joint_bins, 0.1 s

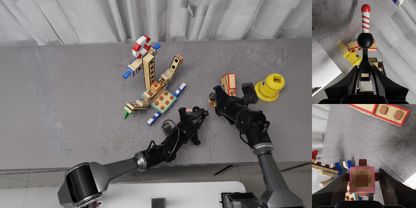R joints 5 74 -60 17 40 54, 359 -229 121, 62 20 -76, -63 -45 -63, 53. L joints -65 106 -73 -69 -23 -77, 307 -174 112, 70 -65 -30, 65 40 65, 20. Camera -6 -8 888, 42 1 -91, -2 -100 -2

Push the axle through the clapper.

130 127 129 126 127 132 33 129 130 126 127 129 129 0
